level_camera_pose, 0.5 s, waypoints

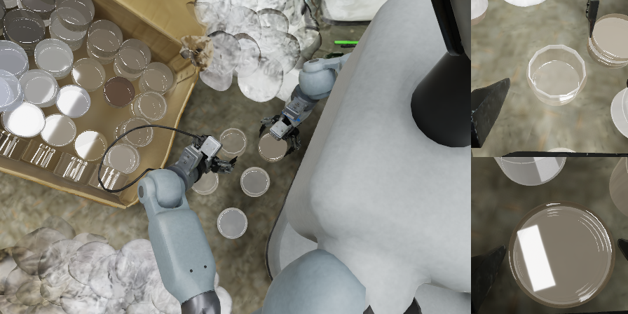R 120 1041 285, -32 86 -39, -77 0 63, 101. L -34 947 261, 45 71 54, 78 -1 -63, 101. Camera 1085, 0 97 23, 100 0 0
R530760321468586461423500563101 L491737315545571554578499437101

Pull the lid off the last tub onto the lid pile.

R534741328468587462423499563101 L491727313545570555577500437101
